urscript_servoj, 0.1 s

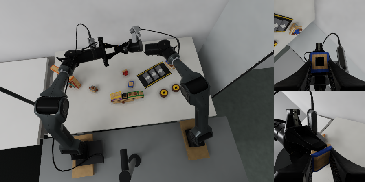R joints 15 124 -102 84 58 -60, 456 56 257, 17 94 -30, 67 -33 -66, 31. L joints -10 109 -85 -84 59 -30, 452 67 264, 35 -90 -26, 72 8 69, 31. Camera -46 -5 908, 37 -2 -93, -9 -100 -2
servoj([0.2647, 2.1622, -1.7741, 1.4583, 1.0150, -1.0399]) # right
rq_move(171) # right
servoj([-0.1688, 1.9002, -1.4917, -1.4587, 1.0220, -0.5285]) # left
rq_move(171) # left

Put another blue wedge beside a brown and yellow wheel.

servoj([0.2624, 2.1621, -1.7782, 1.4554, 1.0177, -1.0352]) # right
rq_move(255) # right
servoj([-0.1664, 1.9061, -1.5009, -1.4538, 1.0333, -0.5308]) # left
rq_move(123) # left
